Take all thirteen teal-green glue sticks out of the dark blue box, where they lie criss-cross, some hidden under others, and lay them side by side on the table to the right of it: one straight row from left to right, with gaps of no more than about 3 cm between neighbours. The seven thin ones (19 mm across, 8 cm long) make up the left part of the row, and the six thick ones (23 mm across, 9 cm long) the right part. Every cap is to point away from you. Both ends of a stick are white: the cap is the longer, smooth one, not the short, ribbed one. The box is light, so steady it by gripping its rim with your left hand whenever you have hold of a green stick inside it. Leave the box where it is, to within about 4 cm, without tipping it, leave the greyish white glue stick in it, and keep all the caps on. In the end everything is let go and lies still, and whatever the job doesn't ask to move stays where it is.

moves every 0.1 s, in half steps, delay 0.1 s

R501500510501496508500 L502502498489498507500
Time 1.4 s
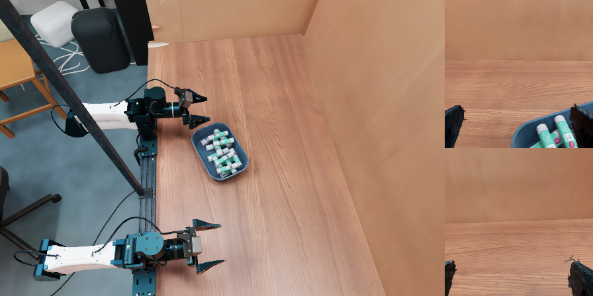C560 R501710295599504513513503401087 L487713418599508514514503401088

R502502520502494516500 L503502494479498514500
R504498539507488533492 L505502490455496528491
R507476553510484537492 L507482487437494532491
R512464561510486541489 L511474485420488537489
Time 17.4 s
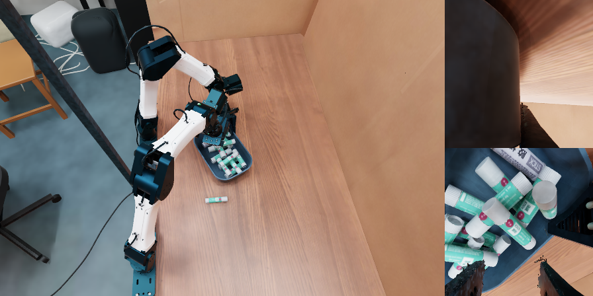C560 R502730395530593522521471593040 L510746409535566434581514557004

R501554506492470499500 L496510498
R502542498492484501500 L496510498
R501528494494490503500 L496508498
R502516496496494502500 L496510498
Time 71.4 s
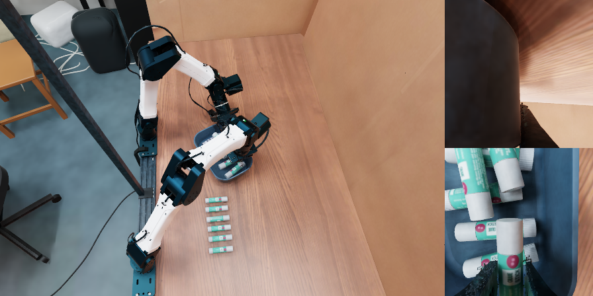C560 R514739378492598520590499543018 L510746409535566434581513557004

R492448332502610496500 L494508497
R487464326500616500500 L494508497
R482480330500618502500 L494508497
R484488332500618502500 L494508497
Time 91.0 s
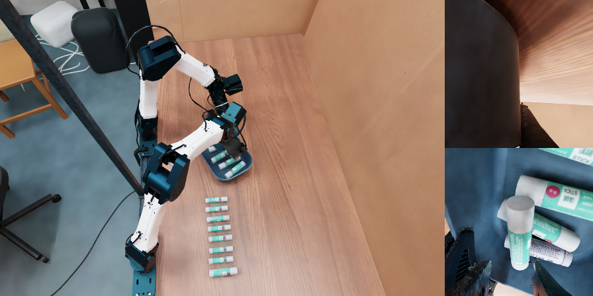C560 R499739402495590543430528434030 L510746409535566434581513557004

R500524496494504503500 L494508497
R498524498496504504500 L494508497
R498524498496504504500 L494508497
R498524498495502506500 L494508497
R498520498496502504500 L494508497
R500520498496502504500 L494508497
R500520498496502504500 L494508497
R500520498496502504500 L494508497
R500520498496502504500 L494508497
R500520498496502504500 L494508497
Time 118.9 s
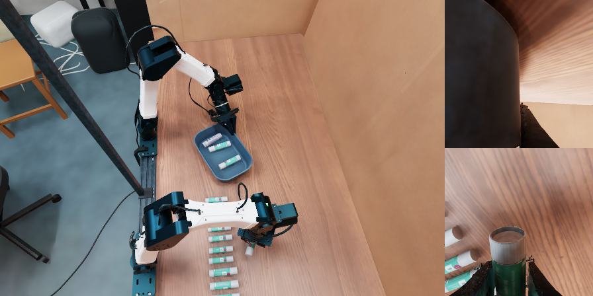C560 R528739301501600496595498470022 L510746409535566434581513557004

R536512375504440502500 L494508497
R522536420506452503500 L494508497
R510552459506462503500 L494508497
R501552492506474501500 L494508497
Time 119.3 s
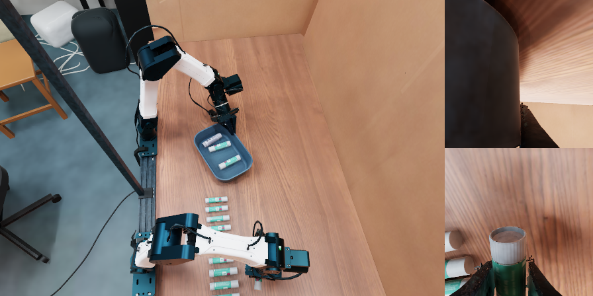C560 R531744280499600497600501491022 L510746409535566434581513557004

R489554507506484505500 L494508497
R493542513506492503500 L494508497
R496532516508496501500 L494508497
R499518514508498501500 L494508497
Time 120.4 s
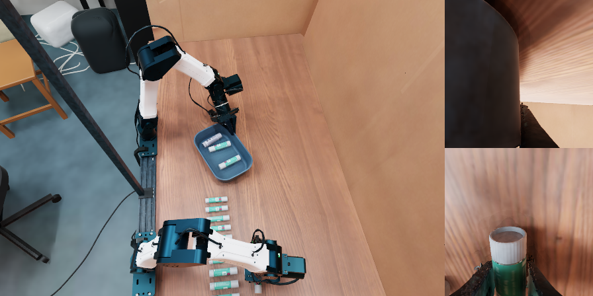C560 R531755280498600498600502498022 L510746409535566434581513557004

R499500508 L494508497
R499500506 L494508497
R500500504 L494508497
L494508497
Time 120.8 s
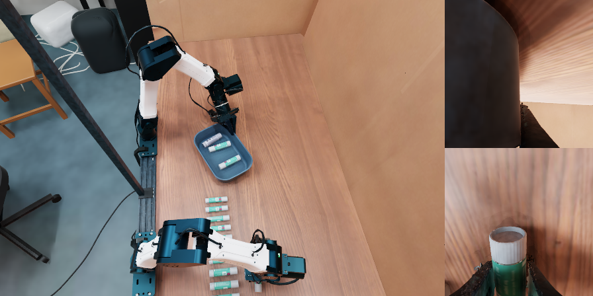C560 R531755281498600500600502499022 L510746409535566434581513557004

L494508497
L494508497
R500508500 L494508497
R500516500 L494508497
R498514500500500500518 L494508497
R498508500500500500518 L494508497
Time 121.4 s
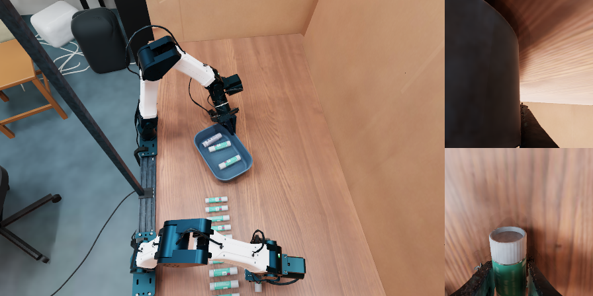C560 R531756281498600501600502499026 L510746409535566434581513557004

R498506500500500500510 L494508497
L494508497
L494508497
L494508497
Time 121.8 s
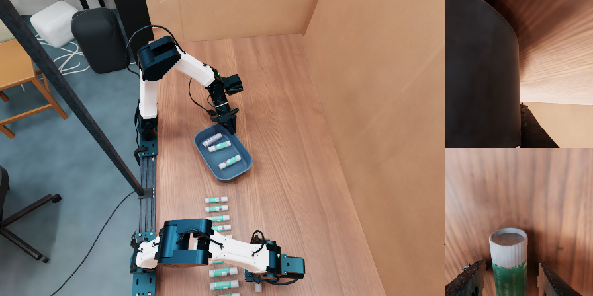C560 R531756281498600501600502499039 L510746409535566434581513557004

R514468499499498494500 L494508497
R528430501497498490500 L494508497
R528404499497504488500 L494508497
R532386499498510482500 L494508497
R524398496500546482500 L494508497
R523414494502578482500 L494508497
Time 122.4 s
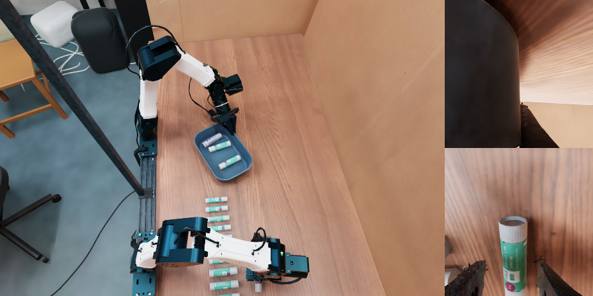C560 R531748281496600501600504497039 L510746409535566434581513557004

R519434494504604484500 L494508497
R515446495505616486500 L494508497
R513452495505622486500 L494508497
R509456495505624488500 L494508497
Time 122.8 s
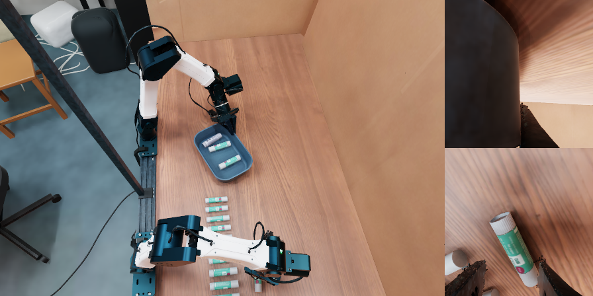C560 R531744281499600502589502455039 L510746409535566434581513557004

R503460492503626490500 L494508497
R497466492503628492500 L494508497
R497468494503628490500 L494508499
R501466494501628490500 L494508497
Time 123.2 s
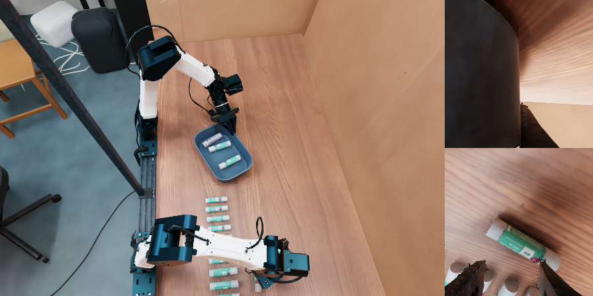C560 R530743282500600502549502413039 L510746409535566434581513557004

R507464493499628488500 L494508497
R507464491499628488500 L494508497
R507464489497628488500 L494508497
R505462486495628487500 L494508499
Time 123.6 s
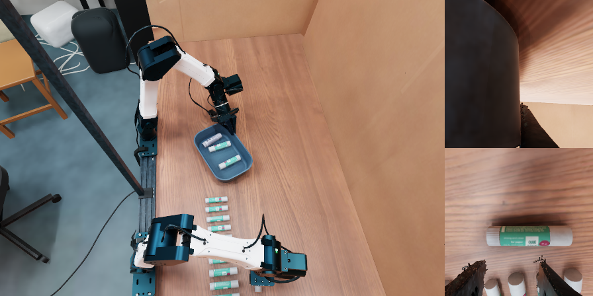C560 R529742282501600502491502400039 L510746409535566434581513557004

R511460487495628487500 L494508497
R517460488493628485500 L494508497
R515466489493626487500 L494508497
R515472487491626489500 L494508497
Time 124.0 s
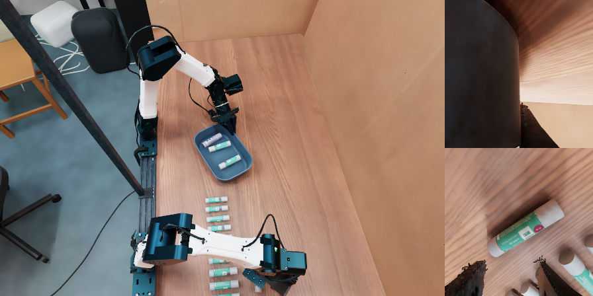C560 R529741282501600499436500423039 L510746409535566434581513557004

R513478487491626491500 L494508499
R511482485489626493500 L494508497
R509504485490604495500 L494508497
R508524485490584497500 L494508497
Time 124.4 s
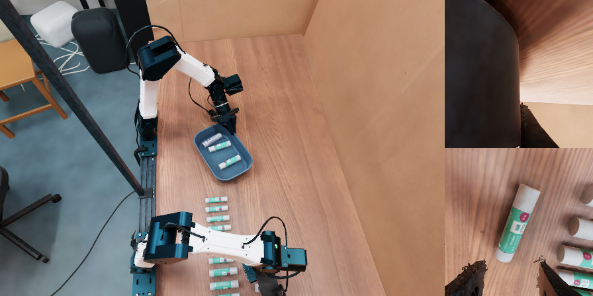C560 R529741283499600497406498465039 L510746409535566434581513557004

R503532486490554499500 L494508497
R501536486490532499500 L494508497
R497524488492518499500 L494508497
R497510488492510499500 L494508497
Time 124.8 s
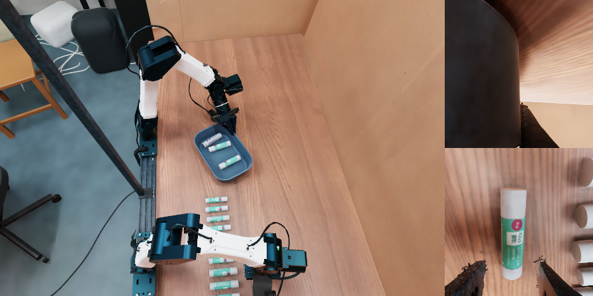C560 R529747282498600496400498497039 L510746409535566434581513557004

R501498488492506499500 L494508497
R503496488492506499500 L494508497
R503496488492504499500 L494508497
R503494488492504499500 L494508499
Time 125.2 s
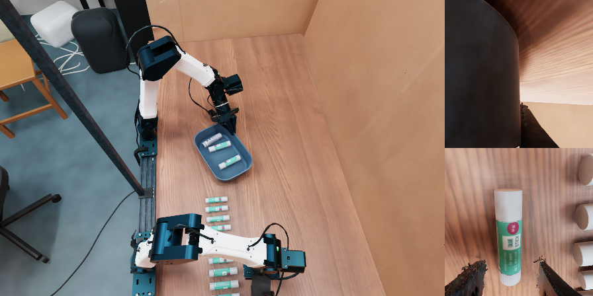C560 R529748282497600496400497499039 L510746409535566434581513557004

R503494488492504499500 L494508497
R505494488492504497500 L494508497
R505494488492504497500 L494508499
R503494488492504499500 L494508497
R503494488492504499500 L494508497
R503494488492504497500 L494508497
R505494488492504497500 L494508499
R503494488492504499500 L494508497
R508506481484504496500 L494508497
R512516475478506496500 L494508497
R506530475480506498500 L494508497
R498538476484506500500 L494508499
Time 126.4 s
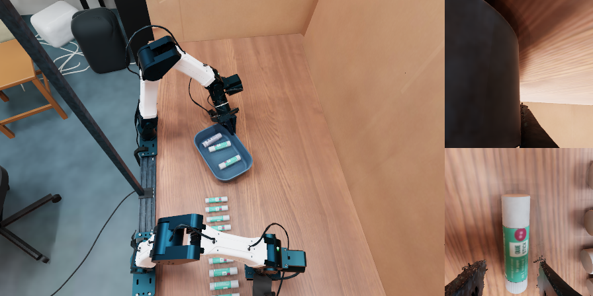C560 R530750281499600493400499499039 L510746409535566434581513557004

R496534478488504501500 L494508499
R498524480490504501500 L494508497
R500510482490504501495 L494508497
R500502484490504499495 L494508497
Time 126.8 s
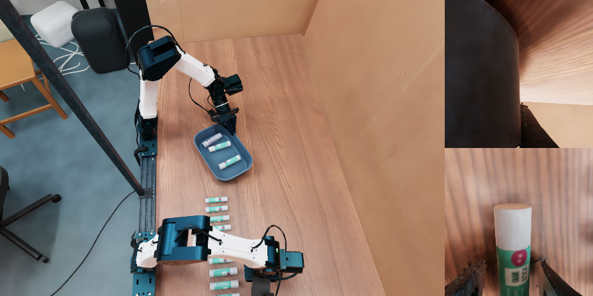C560 R530756281498600490400498500038 L510746409535566434581513557004

R502498484490504499490 L494508497
R500496484490504499490 L494508497
R502496484492504499490 L494508497
R502496484492504499490 L494508499
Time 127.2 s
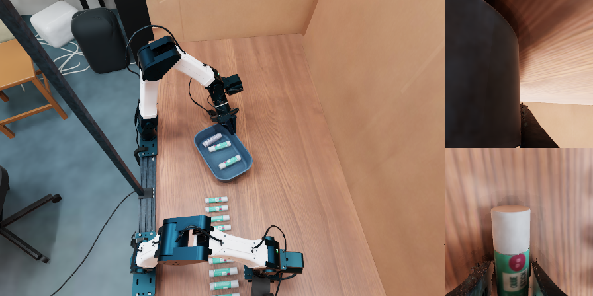C560 R530756280498599490400498500025 L510746409535566434581513557004

R502496484492504499490 L494508499
R502496484492504499490 L494508497
R501496486492504499495 L494508497
R501496486492504499495 L494508497
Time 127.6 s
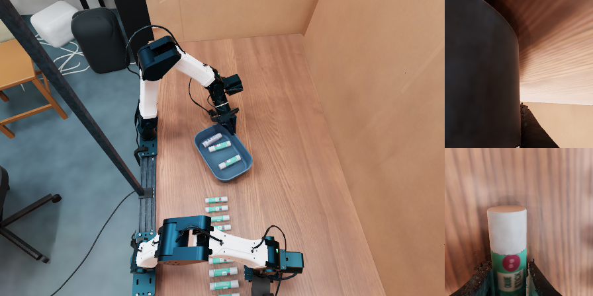C560 R530756280498599490400498500022 L510746409535566434581513557004

R511462485493504493495 L494508499
R521428486491504487505 L494508499
R523402486491502485500 L494508497
R531380487492502481500 L494508497
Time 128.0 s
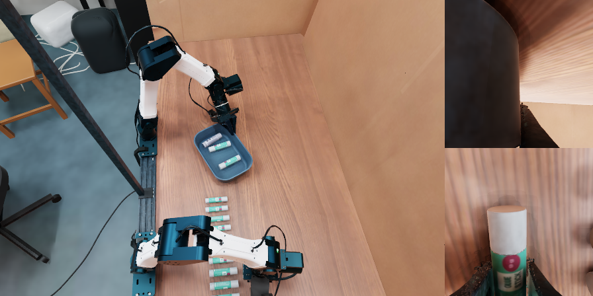C560 R529755280495599490400495500022 L510746409535566434581513557004

R509386469494470483500 L494508499
R485406450495438487500 L494508499
R462434434495408493500 L494508497
R447460427494392499500 L494508497
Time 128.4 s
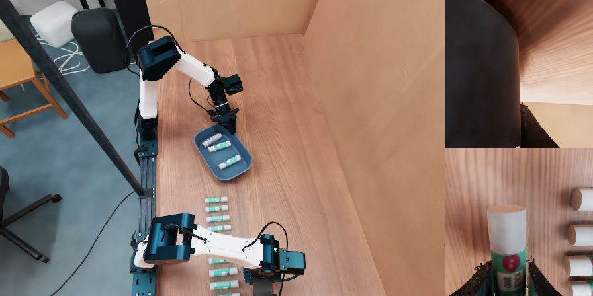C560 R528743276501599489401499485022 L510746409535566434581513557004

R446476431494380501500 L494508499
R450478435494372499500 L494508499
R450474437496368500500 L494508497
R452472437496366500500 L494508497
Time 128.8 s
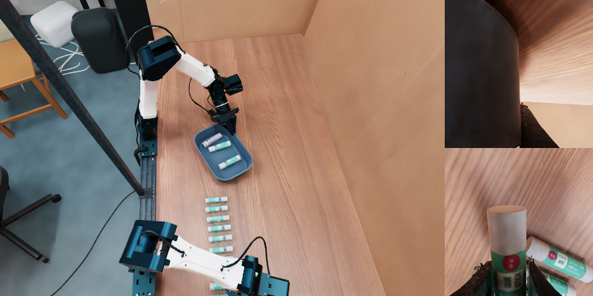C560 R517742264503600491423497436022 L510746409535566434581513557004

R452476439496364500500 L494508499
R449478443498364500500 L494508499
R458510456500378500500 L494508497
R467542469502394500500 L494508497
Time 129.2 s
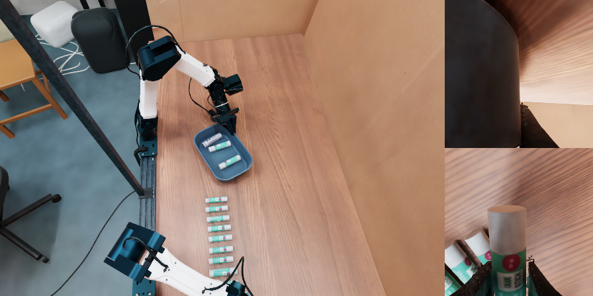C560 R507742252504600496473497404022 L510746409535566434581513557004

R483552492500428500500 L494508499
R491550507502456500500 L494508497
R498542518506476499500 L494508497
R502536522509486495500 L494508499
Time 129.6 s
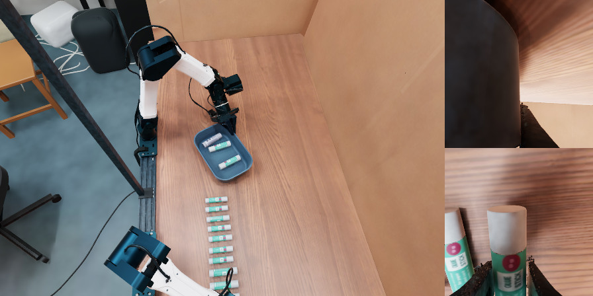C560 R504751250505600498507498400022 L510746409535566434581513557004

R502520516509492495500 L494508497
R501506512506496497500 L494508499
R505498507504496496500 L494508499
R506496503 L494508497
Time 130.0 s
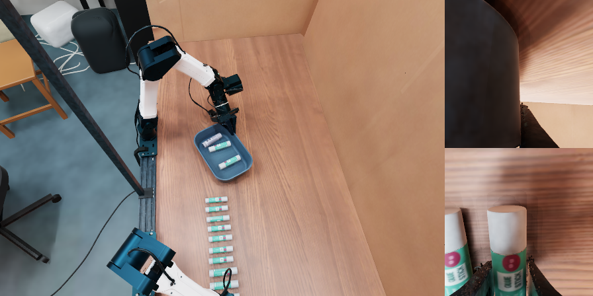C560 R504755251505600501511501401022 L510746409535566434581513557004

R506496503 L494508497
R506496503 L494508499
R506496503 L494508499
R506494501 L494508497
R506494501 L494508497
R506494501 L494508499
R506494501 L494508499
R506494501 L494508497
R506494501 L494508497
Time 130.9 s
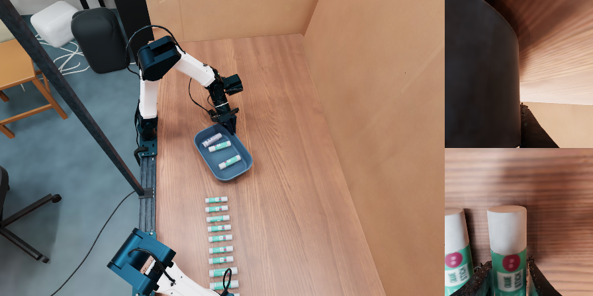C560 R504755252506600502512501401022 L510746409535566434581513557004

R506496501 L494508497
R504496500 L494508499
R504496498 L494508499
R502496498 L494508499
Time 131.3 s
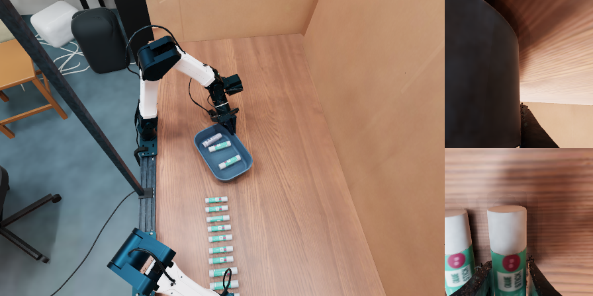C560 R504755252506600503512502401022 L510746409535566434581513557004

R504500498 L494508499
R504504498 L494508497
R502504498498502498514 L494508497
R500504498498502500508 L494508497
R498504500 L494508499
R496504500 L494508497
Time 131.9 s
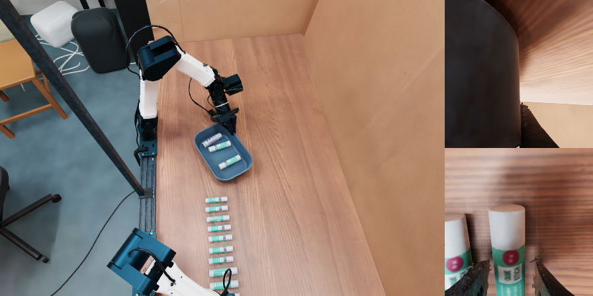C560 R505755252507600502512501401031 L510746409535566434581513557004

R496504500 L494508499
R496504500 L494508497
R496504500 L494508497
R509468493496502496500 L494508497
R522434484493504491500 L494508497
R523402490493498489504 L494508499
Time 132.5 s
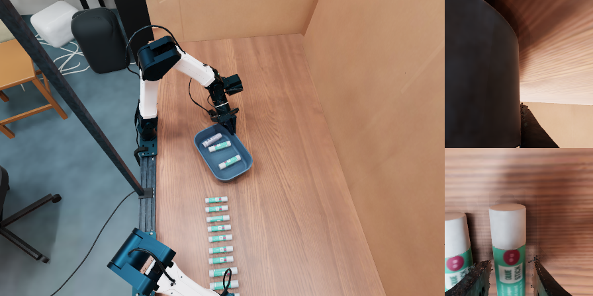C560 R504754252506600503512502401030 L510746409535566434581513557004

R527378493490494483500 L494508497
R515402554491460487508 L494508497
R505438613495428493506 L494508499
R501462653496402500507 L494508499
